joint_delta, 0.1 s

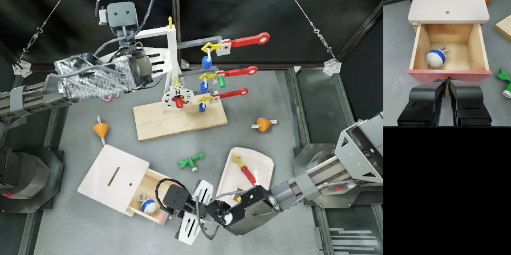R joints 24 13 21 125 -38 -91, -96 8 88, 27 62 -74, 92 -40 -1, 0. L joints 6 13 -29 44 106 -84, 179 88 336, 66 14 -74, -21 98 0, 20. Camera -196 -27 821, 42 -2 -91, -2 -100 1

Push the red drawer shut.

R458533440528514442500 L500500500500500500490
